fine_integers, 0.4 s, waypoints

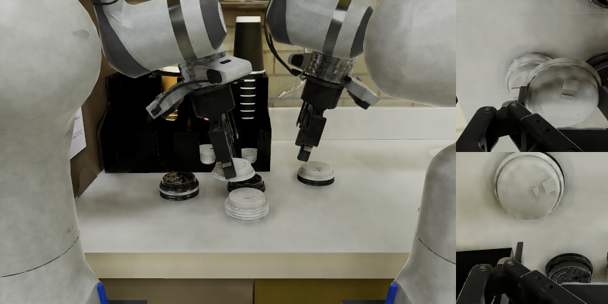R 441 -134 76, 5 24 -97, -99 11 -3, 87. L 346 18 81, 0 -24 -97, 100 -3 1, 75. Camera -322 14 352, 94 1 -34, 1 -100 -1
44133,-13393,7637,-19601,21760,2141,8685,34580,1788,8139,21199,20646,-2426,7510

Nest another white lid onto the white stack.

46855,-17271,6788,-19891,21783,2490,8757,31979,-770,8235,21661,20199,-2671,3565
